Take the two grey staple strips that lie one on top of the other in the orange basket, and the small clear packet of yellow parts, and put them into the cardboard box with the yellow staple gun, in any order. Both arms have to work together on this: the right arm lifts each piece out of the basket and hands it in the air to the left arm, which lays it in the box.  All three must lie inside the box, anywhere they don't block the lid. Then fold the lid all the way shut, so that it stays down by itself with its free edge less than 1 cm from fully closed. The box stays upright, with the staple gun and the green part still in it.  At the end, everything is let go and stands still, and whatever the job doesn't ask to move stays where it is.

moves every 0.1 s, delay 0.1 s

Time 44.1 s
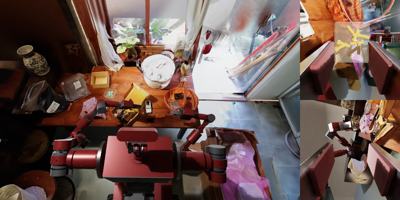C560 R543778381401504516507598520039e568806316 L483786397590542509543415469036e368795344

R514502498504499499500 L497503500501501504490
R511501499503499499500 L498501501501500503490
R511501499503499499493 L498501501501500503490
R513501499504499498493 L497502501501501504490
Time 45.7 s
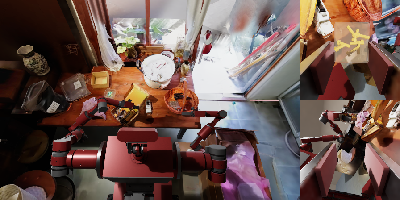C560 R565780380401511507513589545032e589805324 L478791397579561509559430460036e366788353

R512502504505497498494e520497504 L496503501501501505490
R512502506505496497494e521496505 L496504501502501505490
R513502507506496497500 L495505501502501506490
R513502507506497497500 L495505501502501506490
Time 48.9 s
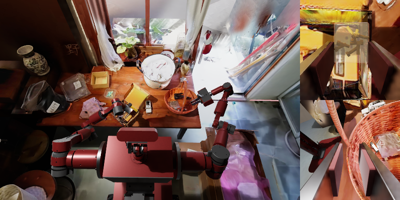C560 R590794409418552476494534594018e625771355 L462813402523595522579495439036e388788357

R497507510506494497500 L498507501e509509491
R496507510506494497500 L499508501e512512488
R496508511506494497500 L500509499500500501490
R496508511505494497500 L499508500
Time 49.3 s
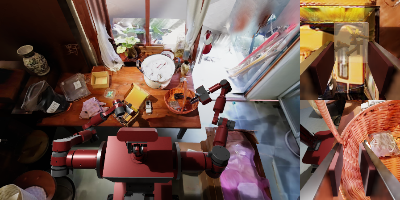C560 R588797413422558474487526596018e623766359 L462816402521595523579498438036e390790355

R495507511505493497500 L499507501
R495507511506493497500 L500507501e510509489
R495507511506494497500 L500508500e512511487
R496508510506494497500 L501508499
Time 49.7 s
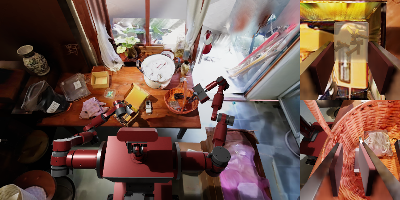C560 R586800418428563471479519596018e620761364 L461819402520595524578499438036e391793352

R495508510506494497500 L500508500
R495508510505494497500 L500508501
R494509509505493497500 L500508501e507507491
R494508508504494498500 L500507500e509508490
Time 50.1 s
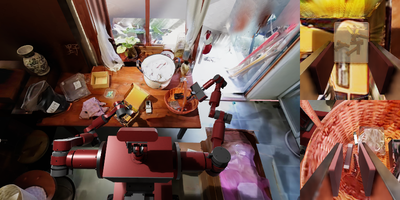C560 R585804422434569471471511595018e615757368 L461822403520595524578499438036e392795350

R493509506503495498500 L501504499
R491510504502495499500
R490511503502494499500
R492510503502495499500
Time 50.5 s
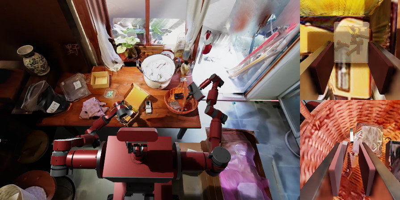C560 R582808424438573471464507593018e610754370 L461824402520595523578499438036e394797347

R492509500501496499500 Le508503495
R491509498500497500500 Le509504495
R491510497500498500500
R491510497501498500500
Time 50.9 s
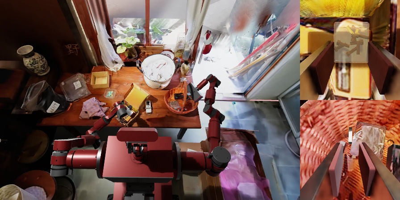C560 R578812424440574469460505591018e607753371 L462823403520595524578499438036e395797346

R492509497501498500500
R492509496500498500500
R492510495
R492509495500498500500
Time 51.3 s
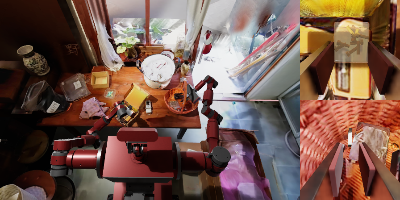C560 R575816423441574468457505590018e604756370 L462823403520595524578499438036e396798346

R492509495 Le507502496
R493507496 Le507502496
R494507497500499500500
R495505498e494500500
